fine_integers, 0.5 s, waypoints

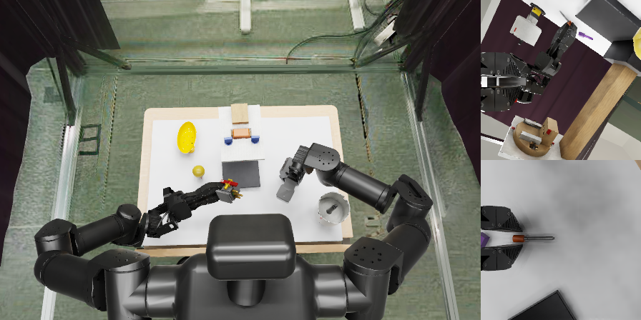R 387 -186 15, 5 -3 -100, 49 87 0, 20. L 314 63 187, 34 -93 15, 46 30 84, 12. Camera 3 16 1334, 34 -1 -94, -2 -100 1
38680,-18625,1525,7884,29854,-293,2048,31368,6311,18672,12818,6282,-1755,1221

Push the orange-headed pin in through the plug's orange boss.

38422,-18446,2541,7831,29819,-247,0,31747,5343,18598,12558,6274,-1605,0
